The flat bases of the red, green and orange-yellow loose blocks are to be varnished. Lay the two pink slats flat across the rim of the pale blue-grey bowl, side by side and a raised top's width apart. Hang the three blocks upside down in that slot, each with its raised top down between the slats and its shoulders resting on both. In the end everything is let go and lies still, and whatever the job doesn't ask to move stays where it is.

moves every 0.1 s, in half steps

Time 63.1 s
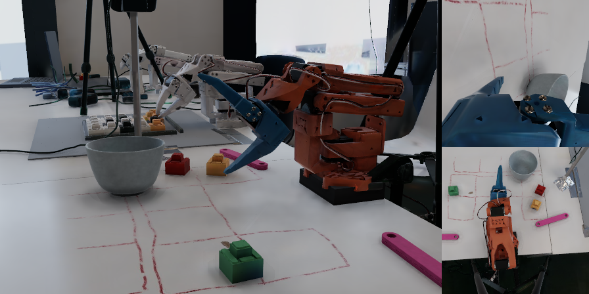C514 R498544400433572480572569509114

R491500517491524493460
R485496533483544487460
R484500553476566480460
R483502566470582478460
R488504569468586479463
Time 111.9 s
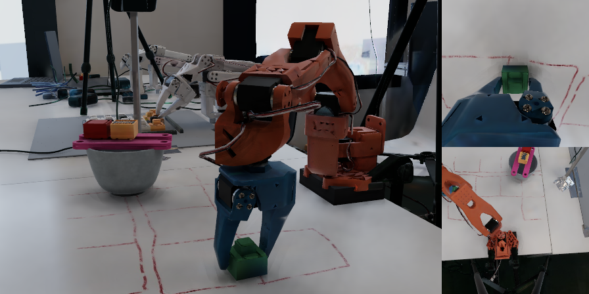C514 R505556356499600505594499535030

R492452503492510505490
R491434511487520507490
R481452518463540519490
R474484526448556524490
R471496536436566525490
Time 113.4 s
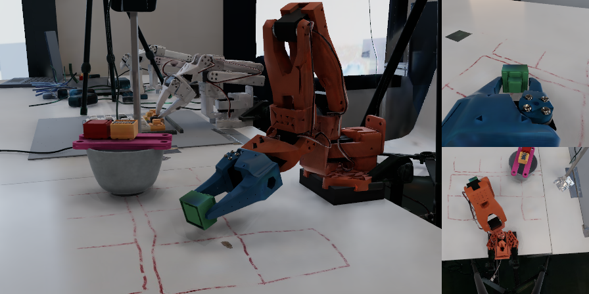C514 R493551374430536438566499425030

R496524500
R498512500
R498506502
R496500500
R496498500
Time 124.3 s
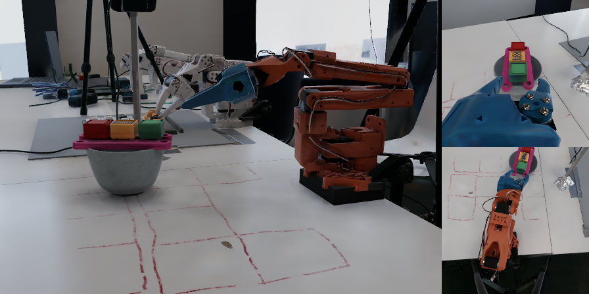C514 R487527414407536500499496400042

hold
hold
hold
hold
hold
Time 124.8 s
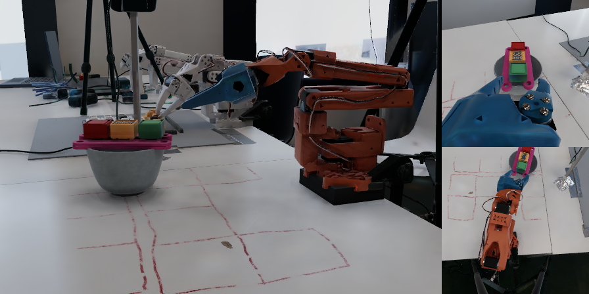C514 R487527414407536500499496400042

hold
hold
hold
hold
hold
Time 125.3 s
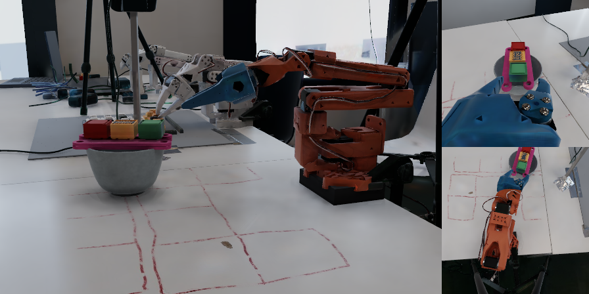C514 R487527414407536500499496400042

done
